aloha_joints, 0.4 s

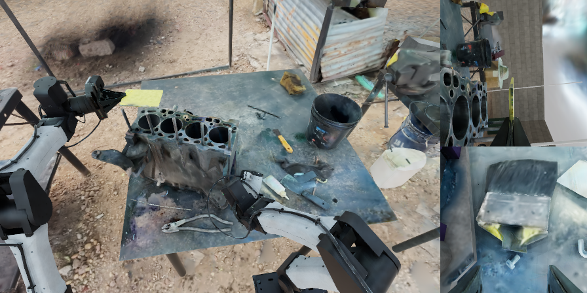R joints 33 73 29 -14 32 45, 280 -235 54, 66 -21 -72, -35 -94 -5, 48. L joints -1 126 113 16 76 -89, 539 139 337, 22 -97 1, -6 0 100, 2. Camera -90 -86 799, 63 -9 -77, -14 -99 0
[-0.019, 2.199, 1.975, 0.271, 1.328, -1.561, 0.02, 0.579, 1.280, 0.505, -0.238, 0.564, 0.788, 0.48]

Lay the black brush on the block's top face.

[-0.011, 2.226, 1.947, 0.273, 1.327, -1.578, 0.00, 0.579, 1.280, 0.505, -0.238, 0.565, 0.790, 0.48]
